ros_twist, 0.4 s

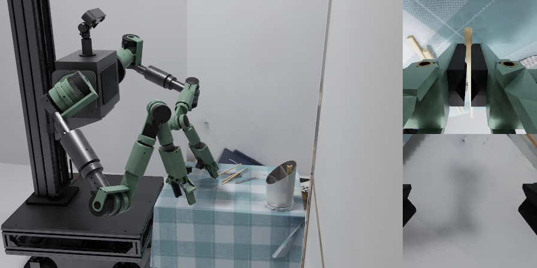R 408 -449 176, 27 1 -96, 61 -78 16, 75. L 463 66 34, 34 36 -87, -73 68 0, 3. Camera 599 -1777 901, -10 93 -34, 99 10 0

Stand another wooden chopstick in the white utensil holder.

right_twist: {linear: {x: 0.000, y: 0.000, z: 0.000}, angular: {x: 0.00, y: 0.00, z: 0.00}}
right_gripper: {position: 0.075}
left_twist: {linear: {x: 0.058, y: -0.035, z: 0.258}, angular: {x: -0.30, y: -0.19, z: 0.21}}
left_gripper: {position: 0.000}
